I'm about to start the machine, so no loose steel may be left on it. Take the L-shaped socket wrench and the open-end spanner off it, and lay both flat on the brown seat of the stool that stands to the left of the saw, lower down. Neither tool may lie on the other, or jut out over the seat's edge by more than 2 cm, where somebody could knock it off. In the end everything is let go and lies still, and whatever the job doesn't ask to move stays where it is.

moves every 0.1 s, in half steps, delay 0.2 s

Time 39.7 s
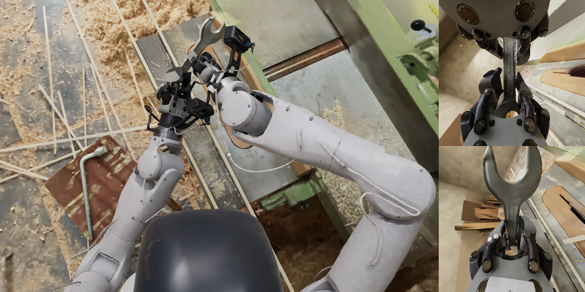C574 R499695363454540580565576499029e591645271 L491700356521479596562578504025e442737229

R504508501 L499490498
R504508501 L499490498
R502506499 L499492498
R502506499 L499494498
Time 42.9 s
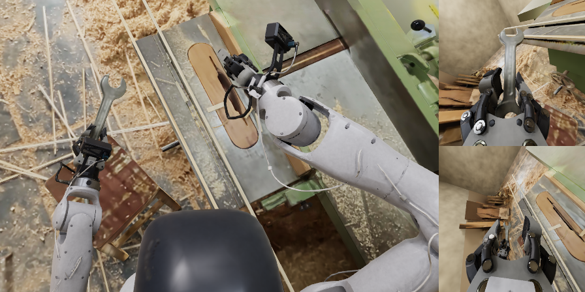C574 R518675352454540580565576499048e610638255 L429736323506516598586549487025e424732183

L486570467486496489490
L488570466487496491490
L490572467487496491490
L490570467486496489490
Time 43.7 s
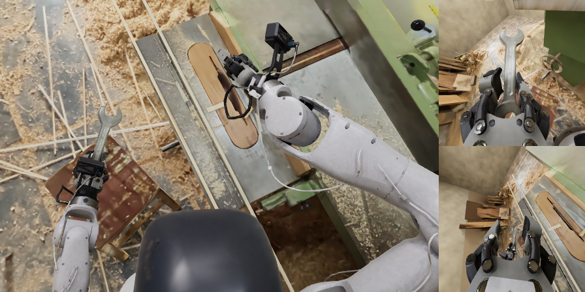C574 R518675352454540580565576499048e610638255 L425760312504532595592535485025e427729174

L494572466488496489490
L494572464487496491490
L494572466487498491490
L494572466486498489490
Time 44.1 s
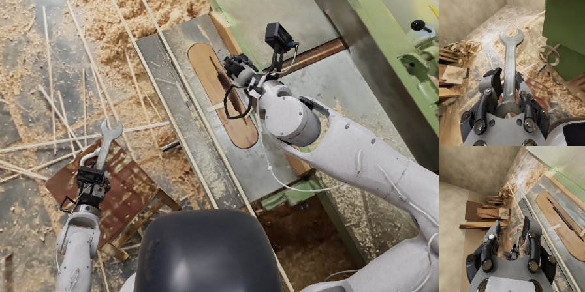C574 R518675352454540580565576499048e610638255 L424774305503539592595528485025e429728172

L492572467486496489490
L494570466487496491490
L495572468486496489490
L495570470488496489490
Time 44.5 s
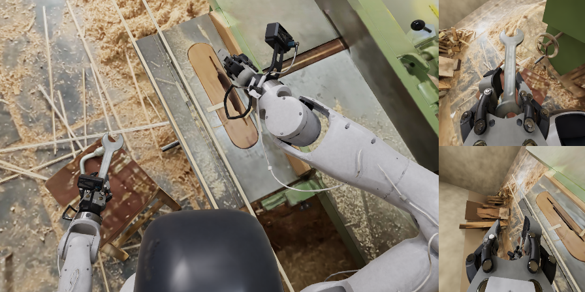C574 R518675352454540580565576499048e610638255 L423787299504546589597520485025e430728171

L497570474489496491490
L498570478489498491490
L498570478489498491490
L499570482489496491490
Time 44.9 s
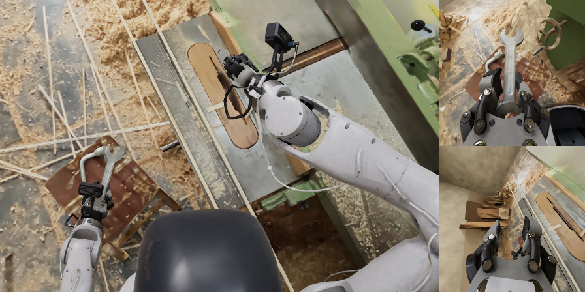C574 R518675352454540580565576499048e610638255 L422801294505553585598513487025e431729172

L501570483488496489490
L502566485491498490490
L501544489494500493490
L503538495494500495490
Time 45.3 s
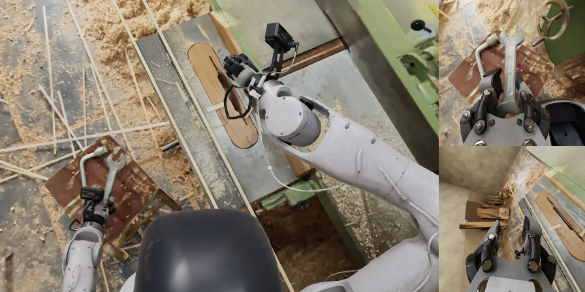C574 R518675352454540580565576499048e610638255 L421815290506558581599506489025e431731176

L504536501496500495490
L502534501
L504528499497500497490
L502524499
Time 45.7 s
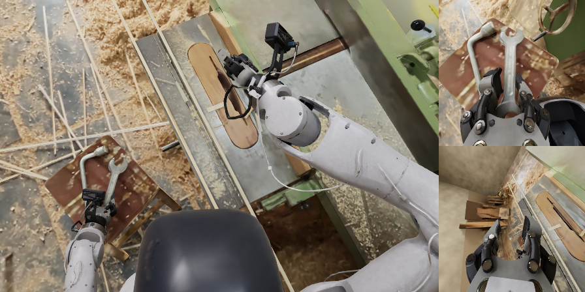C574 R518675352454540580565576499048e610638255 L421822289507560579599503490025e431733179

L504520499
L504518501497500497490
L504516499
L504516499
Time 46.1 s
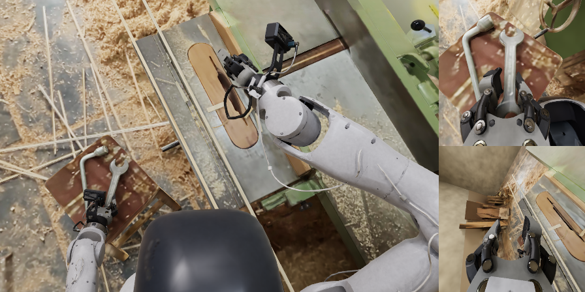C574 R518675352454540580565576499048e610638255 L421825289507562579599502490025e431734182

L504516499
L504510499
L504504501
L504502501
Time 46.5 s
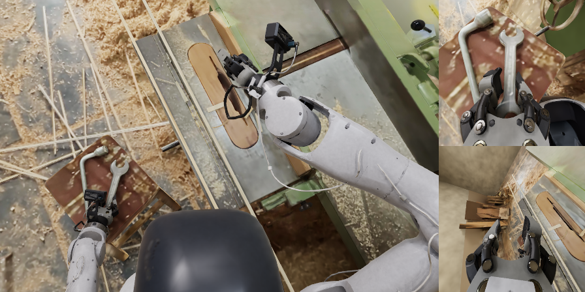C574 R518675352454540580565576499048e610638255 L421828289507562578600501490025e431734183

L504502499
L504502499
L504504499
L504502499
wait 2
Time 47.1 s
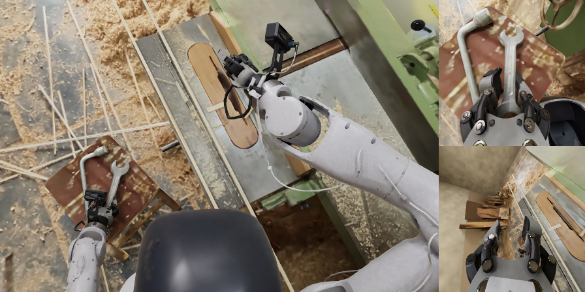C574 R518675352454540580565576499048e610638255 L421828289507562578599501490025e431734184

L500506500
L500512500
L499514498
L499516496
L499518496
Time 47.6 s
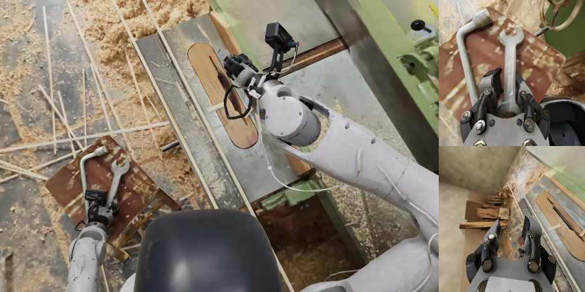C574 R518675352454540580565576499048e610638255 L421829290507561579599501490025e431735185

L499516496
L498516494
L498518494
L498518494
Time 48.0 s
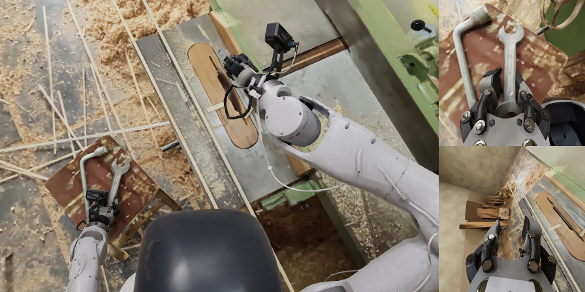C574 R518675352454540580565576499048e610638255 L422831290508561579599501490025e431735187

L498514494
L497512497
L497512497
L497512497
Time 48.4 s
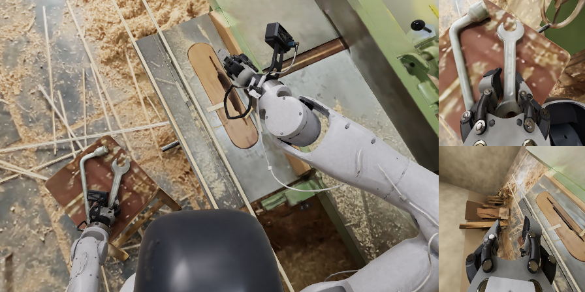C574 R518675352454540580565576499048e610638255 L422833290508561579599501490025e431736188

L496512495
L496512495
L496512495
L496512495
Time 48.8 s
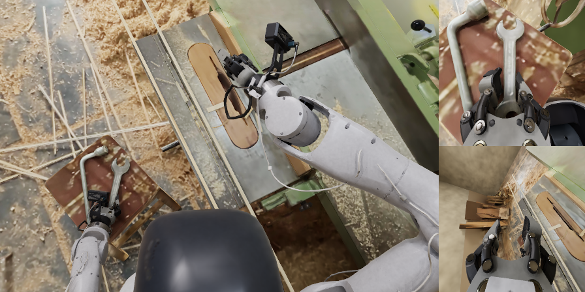C574 R518675352454540580565576499048e610638255 L422835290508561579599500490025e431736189

L496512495
L500500500500500500490
L500500500
hold
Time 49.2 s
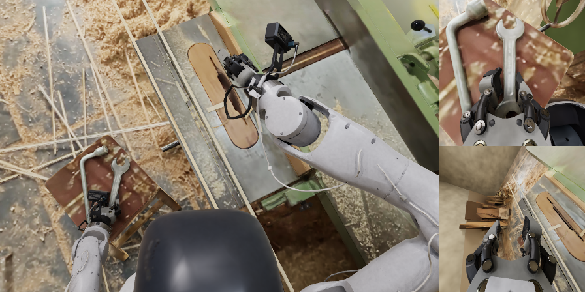C574 R518675352454540580565576499048e610638255 L422835290508561579599501490025e431736190

hold
hold
L499502498500500500522
L499502498500500500522
L499502496500500500519
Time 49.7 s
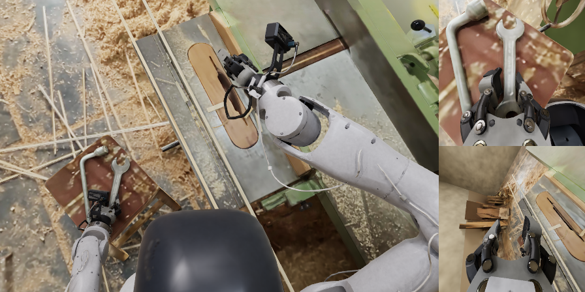C574 R518675352454540580565576499048e610638255 L422835291508561579599500490027e431736190

L499504496498500501505
L499504496
hold
hold
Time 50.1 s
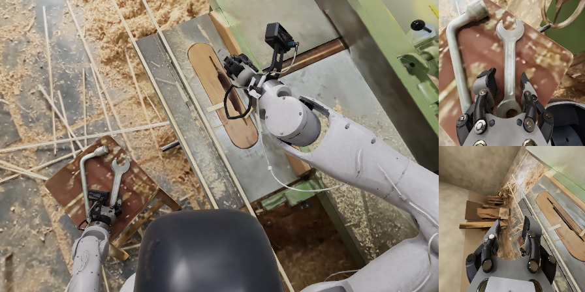C574 R518675352454540580565576499048e610638255 L422835291508561579599500490046e431736189

L498478494
L499452490
L496414487
L496390480
L496390480
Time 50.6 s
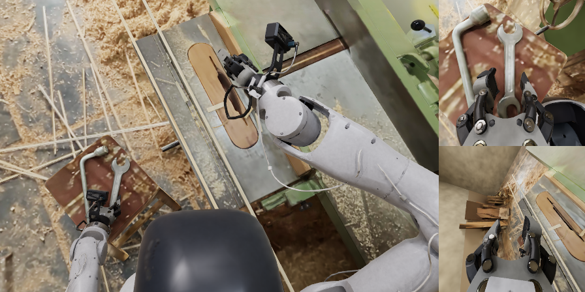C574 R518675352454540580565576499048e610638255 L422826289508562578599500490046e431734183

L499404482
L499434488
L498458492
L498482494
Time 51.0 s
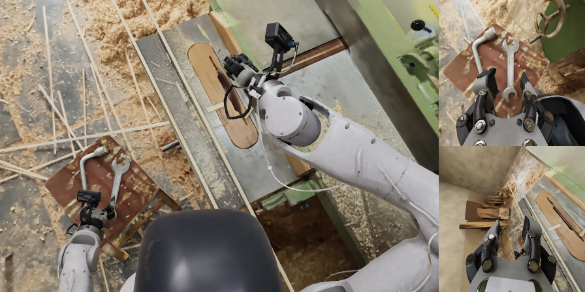C574 R518675352454540580565576499048e610638255 L421807286508561579599501490046e432728171

L499492496
L501498498
hold
hold
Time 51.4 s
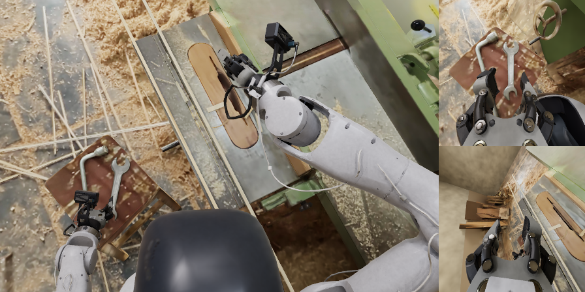C574 R518675352454540580565576499048e610638255 L421805285508561579599501490046e432727169

hold
hold
hold
hold
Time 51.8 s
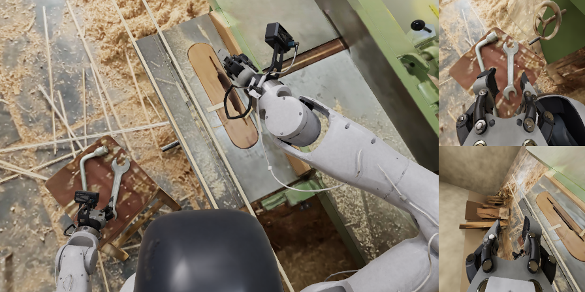C574 R518675352454540580565576499048e610638255 L421805285508561579599501490046e432727169

hold
hold
hold
hold
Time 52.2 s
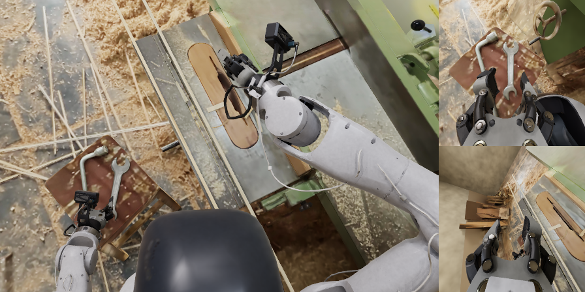C574 R518675352454540580565576499048e610638255 L421805285508561579599501490046e432727169

hold
hold
hold
hold
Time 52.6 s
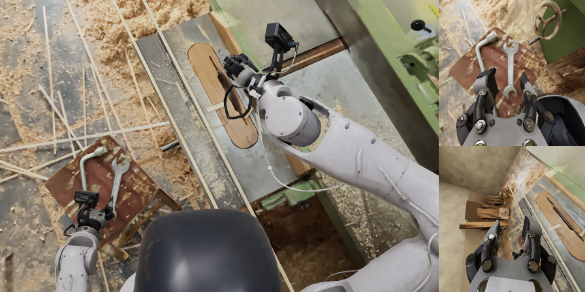C574 R518675352454540580565576499048e610638255 L421805285508561579599501490046e432727169

done
